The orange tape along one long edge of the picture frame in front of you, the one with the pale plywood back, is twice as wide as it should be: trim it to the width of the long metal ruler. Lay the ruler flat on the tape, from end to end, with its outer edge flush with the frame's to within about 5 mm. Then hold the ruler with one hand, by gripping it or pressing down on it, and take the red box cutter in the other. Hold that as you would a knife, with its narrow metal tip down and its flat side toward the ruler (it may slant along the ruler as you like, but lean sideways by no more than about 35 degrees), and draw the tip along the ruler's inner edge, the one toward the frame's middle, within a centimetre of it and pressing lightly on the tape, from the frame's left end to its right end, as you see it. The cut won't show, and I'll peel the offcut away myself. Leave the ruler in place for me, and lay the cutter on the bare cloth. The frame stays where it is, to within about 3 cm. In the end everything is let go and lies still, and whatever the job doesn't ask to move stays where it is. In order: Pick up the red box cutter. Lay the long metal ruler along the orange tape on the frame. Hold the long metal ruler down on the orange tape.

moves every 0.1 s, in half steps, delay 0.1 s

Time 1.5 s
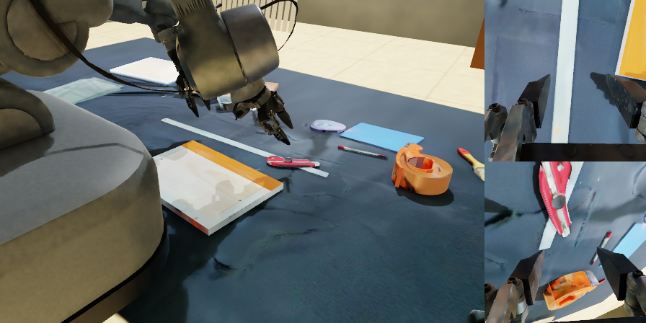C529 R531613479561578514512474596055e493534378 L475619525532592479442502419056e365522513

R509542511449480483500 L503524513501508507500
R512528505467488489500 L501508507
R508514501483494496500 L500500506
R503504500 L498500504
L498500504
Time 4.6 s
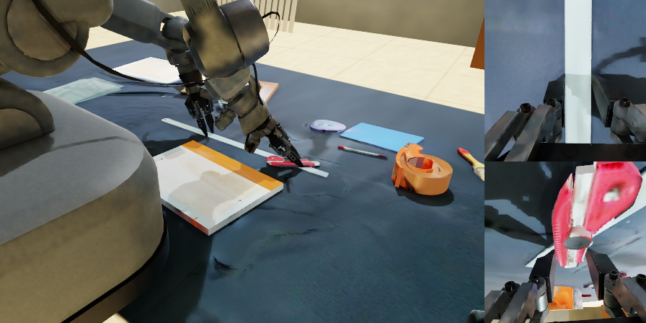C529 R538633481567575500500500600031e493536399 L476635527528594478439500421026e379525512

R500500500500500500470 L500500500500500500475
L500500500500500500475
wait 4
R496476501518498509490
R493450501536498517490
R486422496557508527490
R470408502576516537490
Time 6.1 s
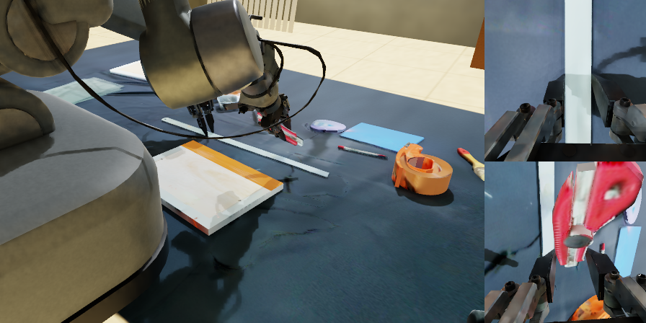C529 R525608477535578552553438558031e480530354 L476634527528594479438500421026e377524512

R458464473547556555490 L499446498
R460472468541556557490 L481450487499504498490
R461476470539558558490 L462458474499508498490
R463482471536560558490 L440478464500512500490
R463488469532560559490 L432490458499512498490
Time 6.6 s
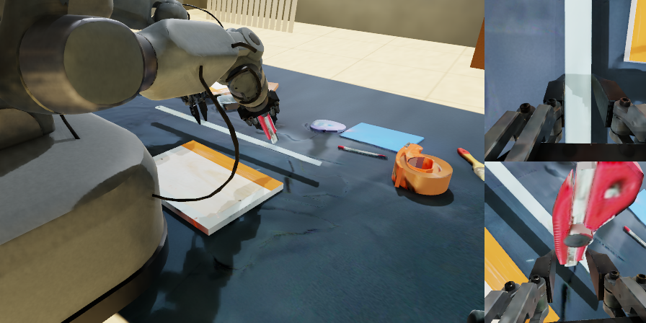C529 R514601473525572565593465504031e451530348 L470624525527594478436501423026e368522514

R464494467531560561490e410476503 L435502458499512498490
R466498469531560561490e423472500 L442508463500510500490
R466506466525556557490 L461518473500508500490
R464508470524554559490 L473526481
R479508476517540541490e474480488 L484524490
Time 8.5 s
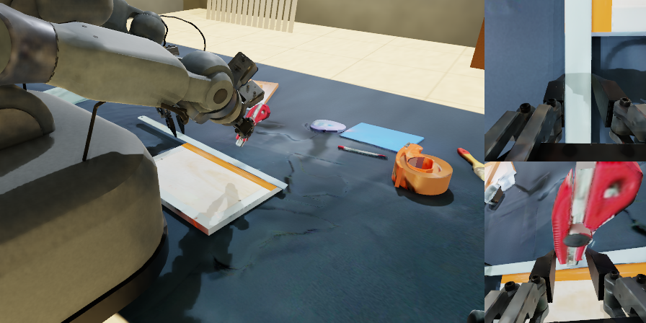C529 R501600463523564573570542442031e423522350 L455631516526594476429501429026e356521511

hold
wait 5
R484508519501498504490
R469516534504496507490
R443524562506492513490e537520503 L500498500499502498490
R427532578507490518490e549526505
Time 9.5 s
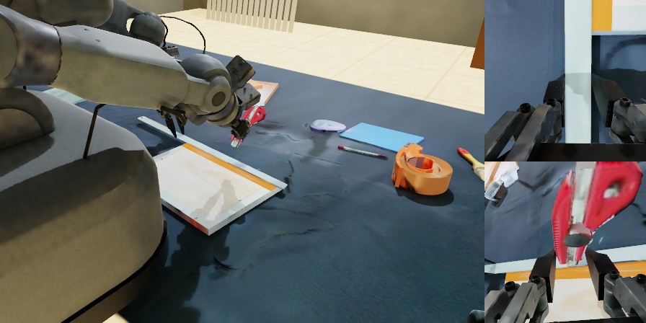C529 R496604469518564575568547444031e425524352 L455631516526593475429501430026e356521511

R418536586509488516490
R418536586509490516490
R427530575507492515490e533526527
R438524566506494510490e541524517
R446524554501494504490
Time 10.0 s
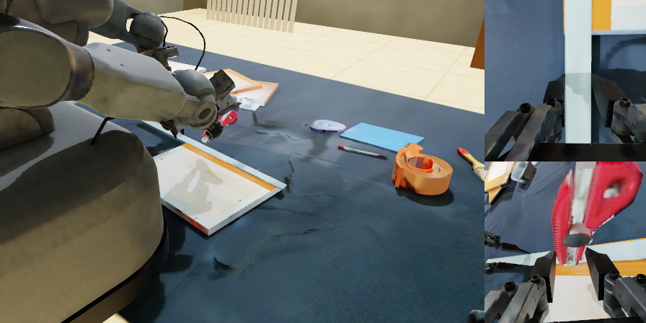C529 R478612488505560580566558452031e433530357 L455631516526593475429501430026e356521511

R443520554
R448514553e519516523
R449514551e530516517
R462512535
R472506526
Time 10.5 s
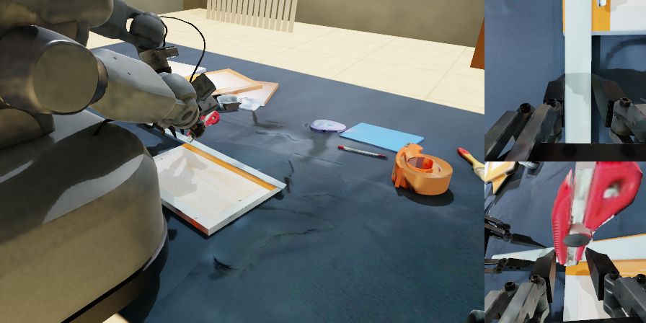C529 R466616499503561580566559453031e437534361 L455631516526593475429501430026e356521511

R488502513e520506502
R495500507e523504496
hold
R500498503
R500496503
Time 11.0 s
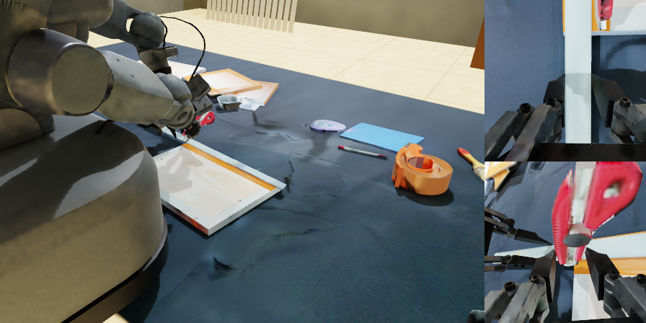C529 R465617501503560580566559453031e441535362 L455631516526593475429501430026e356521511

R500498503
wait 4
R500502500
R501504502
R501506502e538506492
R500506500e551506488
R497506500
R496502501
hold
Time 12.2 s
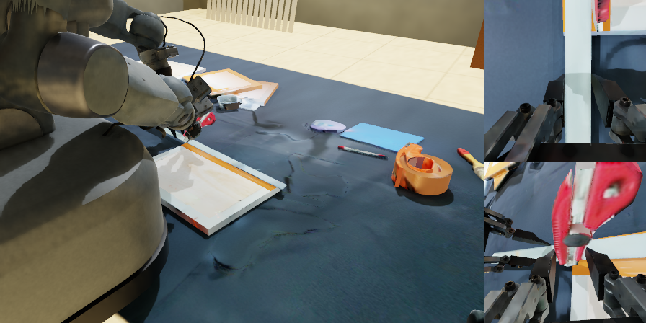C529 R465618501503560580566559453031e446535361 L455631516526593475429501430026e356521511

hold
hold
L503500503
L504500505
L504500505
L504500502
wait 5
R501500502 L500500500500500500514
R503500503 L500500500500500500509
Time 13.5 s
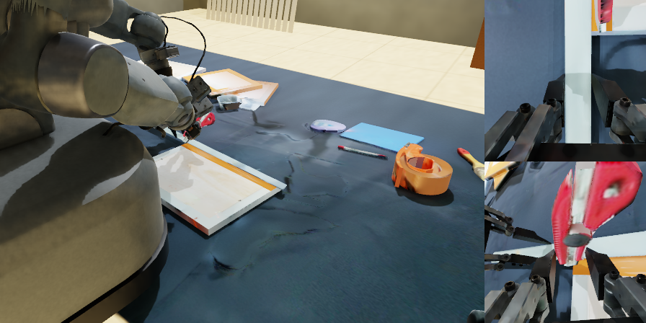C529 R465618501503560580566559453031e447536361 L455631516526593475429501430026e356521511

Re539504496 L501502502500500500507
Re549504493
hold
R494500502
hold
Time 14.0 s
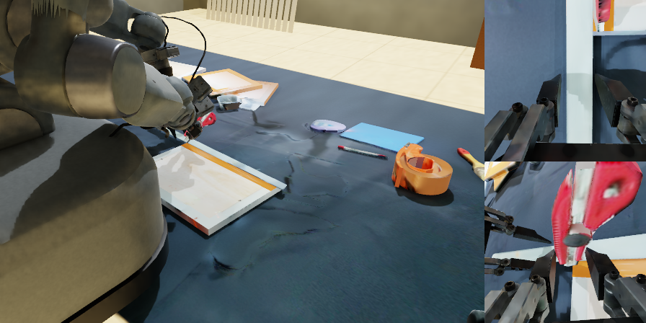C529 R465618501503560580566559453031e452536360 L455631516526593475429501430034e357521511

hold
hold
R499504498 L500502500500500500466
R497506497 L500502500500500500466
R500508497e531502497 L500500500500500500475
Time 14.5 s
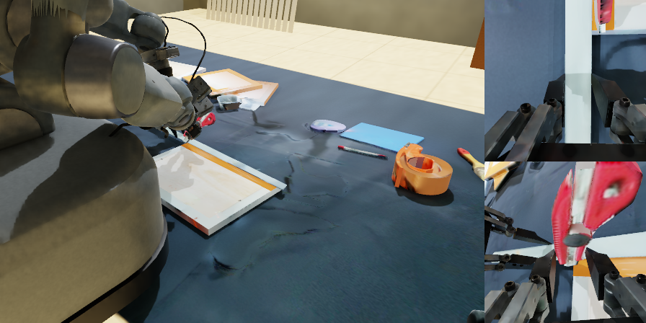C529 R465619501503560580566559453031e453536360 L455631516526593475429501430026e357521511

R500508500e538502499 L500500500500500500475
R500508500 L500500500500500500475
R499506498
R500506497
R500506497e517500499
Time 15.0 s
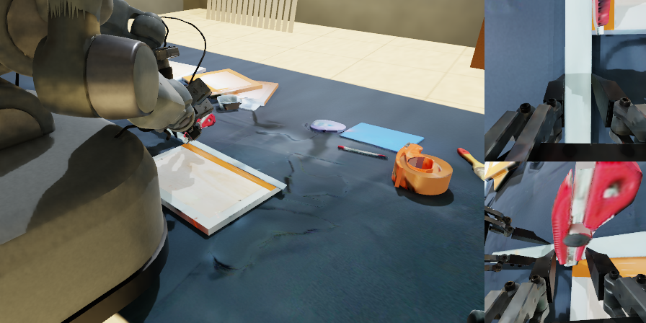C529 R465619502503560580565559453031e457536360 L455631516526593475429501430026e357521511

R500506497e517500499
R499506496
R499506496
R500506497
R500504497
R500504497
R500504497
R500504497
R500504497
R500504497
R500502497
R500502497
R500504497
R506504492
R511504485499502498490
R522504473498504494490
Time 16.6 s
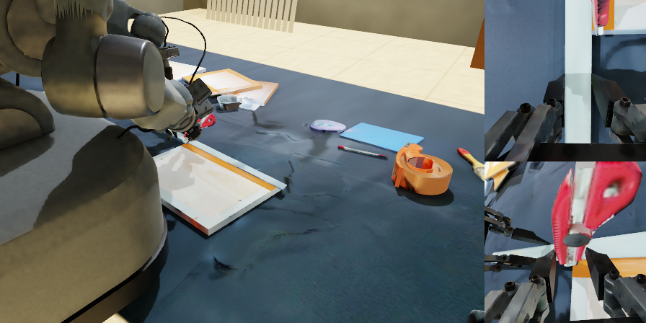C529 R465619501503559580565560454031e459536359 L455631516526593475429501430026e357521511

R531504463496506493490e525490474
R539504456494506487490e525488471
R539502456492506481490
R535502455490508482490
R535502455491508484490
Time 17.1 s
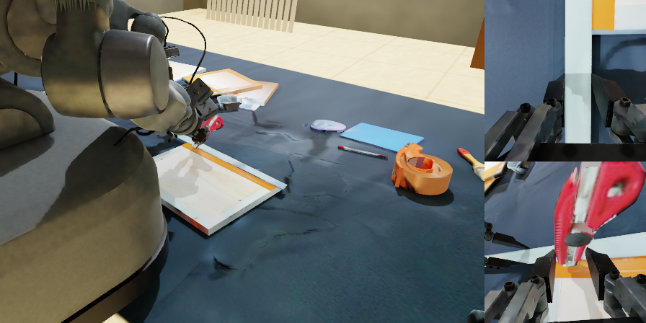C529 R473619493515562577569549447031e462534354 L455631516526593475429501430026e357521511

R536502456492506488490
R535502457494506490490
R531502466495504494490
R523504475e520490483
R517502483e518494490
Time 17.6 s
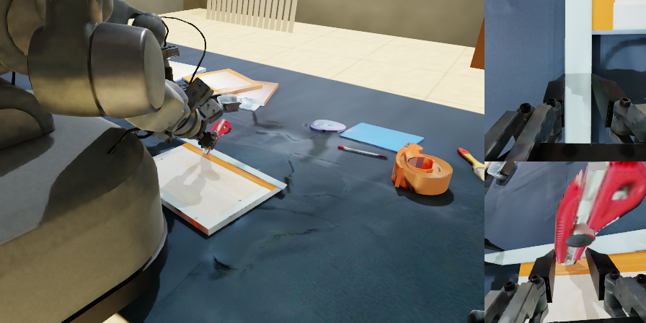C529 R479619485522564574570543443031e462531349 L455631516526593475429501430026e357521511

R511502491
R503502495
R503502495
R503502495
R503502495
R502502496
R500502497
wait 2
R509502489
R518502482499500498490
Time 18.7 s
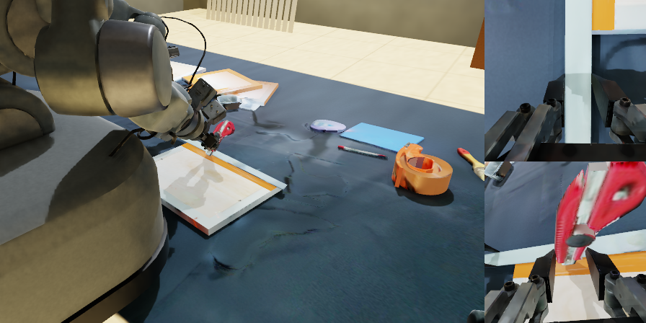C529 R481619484522564574570542443031e465530347 L455631516526593475429501430026e357521511

R531502468
R540502461497502497490
R546504455
R545502457
R546502455496500498490
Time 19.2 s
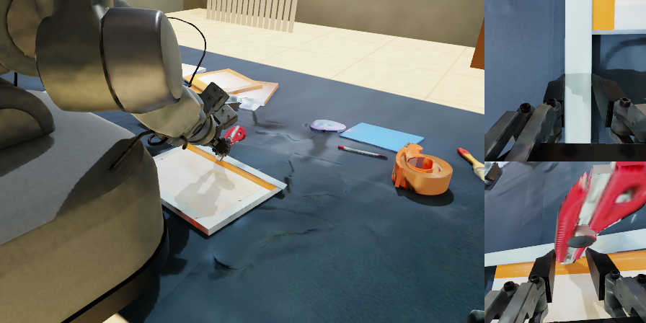C529 R489619476523564573570541442031e468527343 L455631516526593475429501430026e357521511

R545502457
R543502458e508480475
R543502455497502497490e503480476
R543502455
R542502457
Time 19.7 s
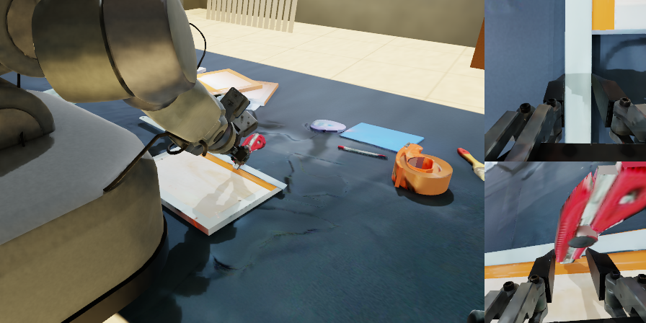C529 R501619464525566571571538440032e472521336 L455631516526593475429501430026e357521511

R543502458
R543502458
R543502458
R545502457
R543502458
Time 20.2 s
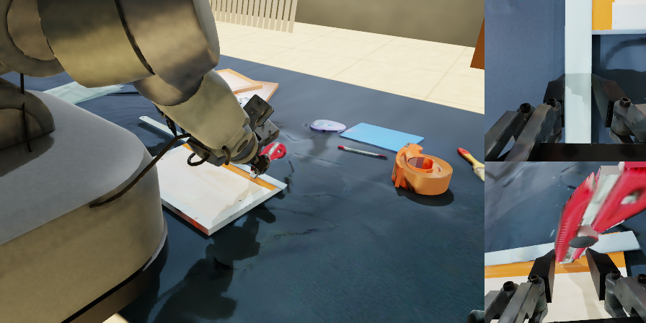C529 R512619453525566571571538440032e477515330 L455631516526593475429501430026e357521511

R543502458
R540502461
R537502463e502486487
R526502472e498492491
R519502479
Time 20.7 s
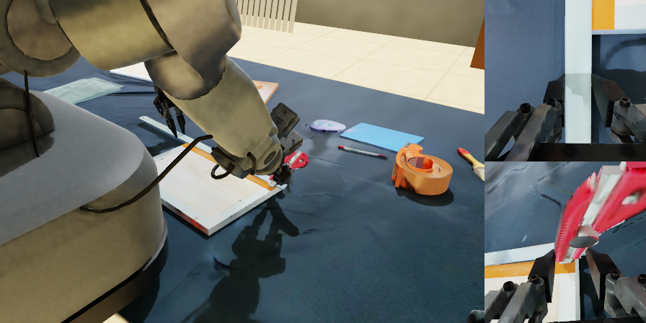C529 R522619443525566571571537440032e481511327 L455631516526593475429501430026e357521511

R506502492
hold
R497498505
R495492512
R493490514
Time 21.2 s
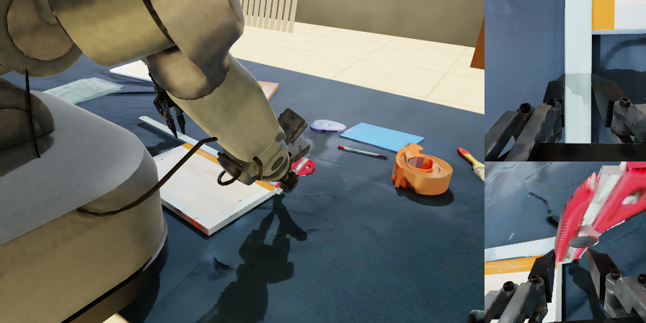C529 R524621440526567569570536439032e481510326 L455631516526593475429501430026e357521511

R495492512
R498494510
R498498504
R498498504
R498498504
hold
R504482499498516510490
R510468497494532518490
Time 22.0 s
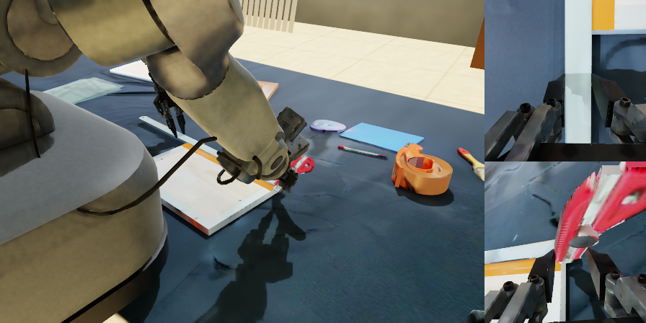C529 R524619441526568568566539436032e478511327 L455631516526593475429501430026e357521511

R524456498499552530490
R534454497502568540490
R544462496509572542490
R550470500515572540490
R553488494518572543490e418556554
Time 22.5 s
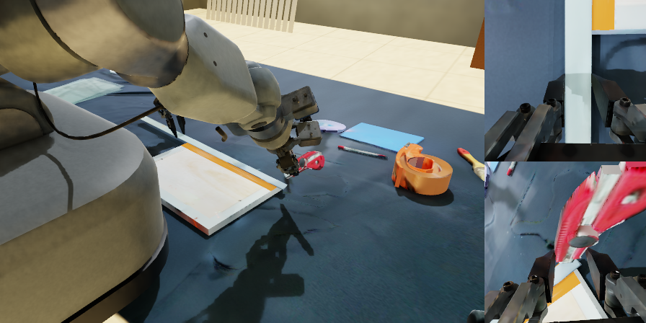C529 R530612440535577554511554416032e466515329 L455631516526593475429501430026e357521511

R554492499522572541490e426558568
R560500493525570542490
R559508492528568545490
R560518491529566546490
R559522492532564549490
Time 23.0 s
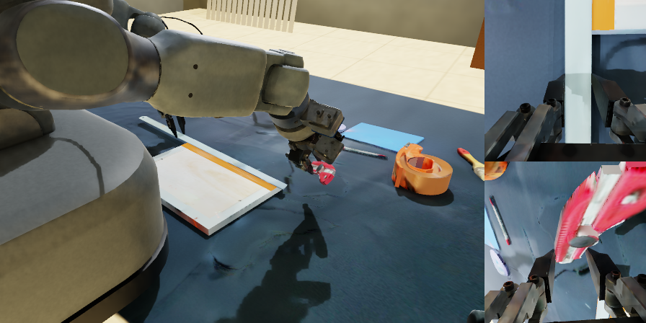C529 R543613440533580550434557452032e453529346 L455631516526593475429501430026e357521511

R556532489533558554490e533530548
R556538489534556555490e551524541
R552554484533546561490
R543562489536538564490
R537560484527524550490
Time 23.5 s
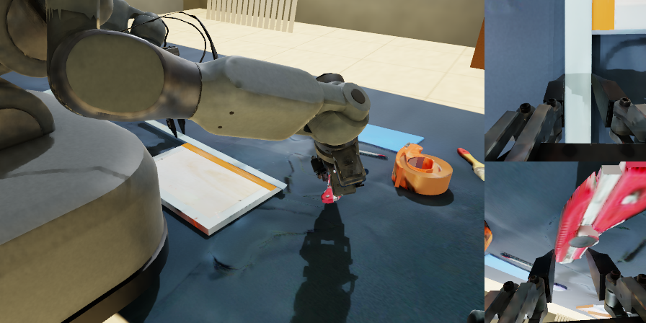C529 R554623440515575565401516504032e461536361 L455631516526593475429501430026e357521511

R522554486520512536490
R511542491510506518490e535512554
R505530490501502507490e509512550
R501514502
R504508499
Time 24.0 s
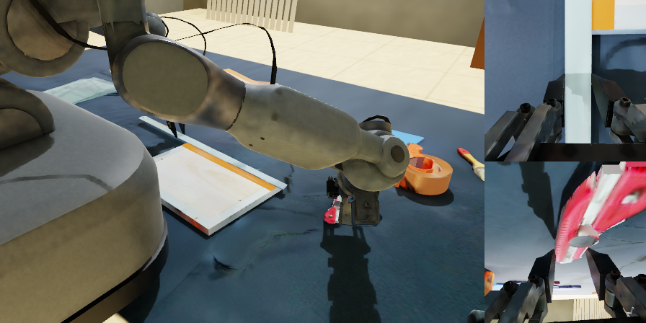C529 R556632439506570571400500509032e472539371 L455631516526593475429501430026e357521511

R502506496
R502502496
R502500496
R502500496
R502502496
R502500496
R502500496
hold
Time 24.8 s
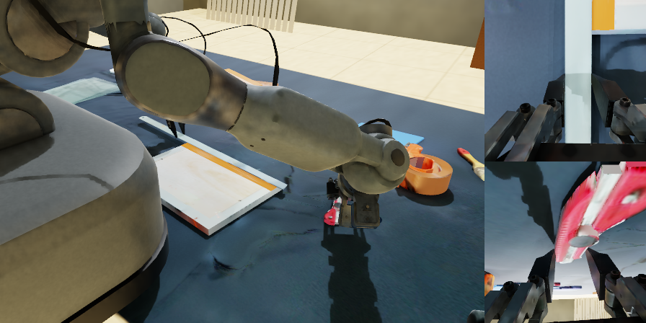C529 R556633439506570571400499509032e472539372 L455631516526593475429501430026e357521511

hold
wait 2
R500500500500500500529 L500500500500500500525
R500500500500500500529 L500500500500500500525
R500500500500500500525 L500500500500500500521
R500500500500500500509 L500500500500500500507
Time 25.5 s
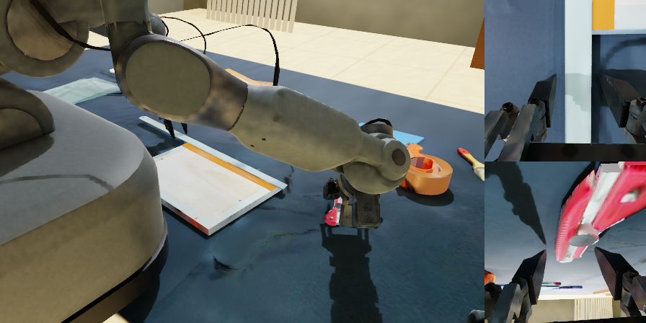C529 R557633438506570571400500509058e472539372 L455631516526593475429501430049e356521511

hold
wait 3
R499484490 L500482500
R499468480 L500466500
R498438470 L498434504
R499414464e459500483 L495408507
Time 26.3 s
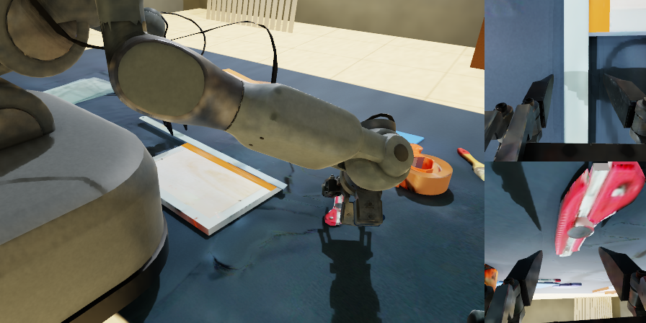C529 R556628436506571571400499509059e470539370 L454627516525593475429500430050e355519512

R502420472e465500490 L499416508
R504434483 L504434507
R498466491 L501466502
R497490500 L503486503
R494500502
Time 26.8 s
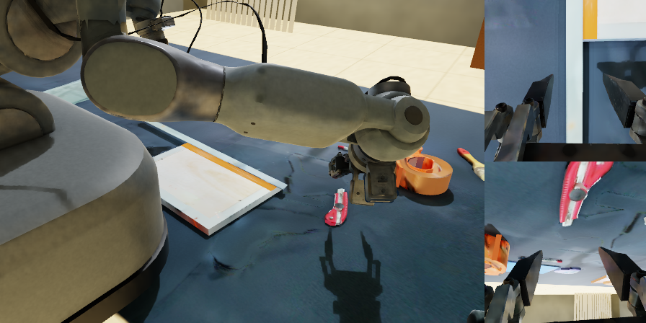C529 R557613430507571570400500509059e465538367 L453612518526593475429501430050e349514515

R494502502
R495502504
R495500504
hold
hold
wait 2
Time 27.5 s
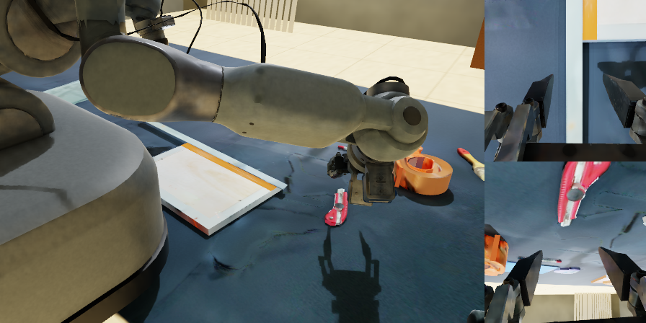C529 R556614430507571571400500509059e464538367 L454612518526593475429501430050e349514515

hold
hold
hold
hold
hold
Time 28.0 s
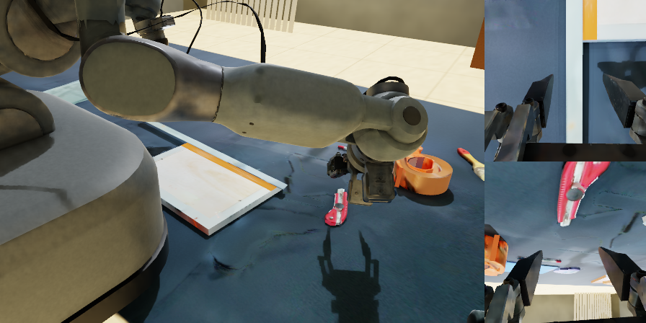C529 R556613430507571571400500509059e464538367 L454612518526593475429501430050e349514515

hold
hold
hold
hold
hold
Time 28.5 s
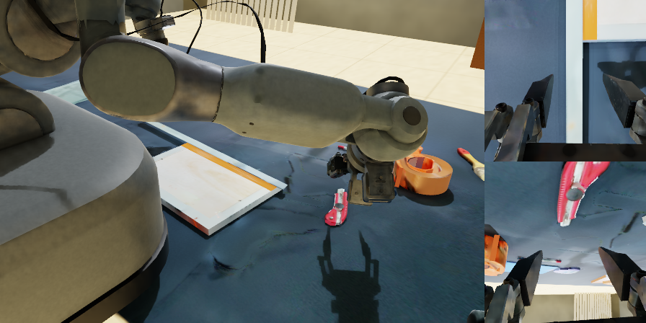C529 R556613430507571571400500509059e464538367 L454612518526593475429501430050e349514515

done
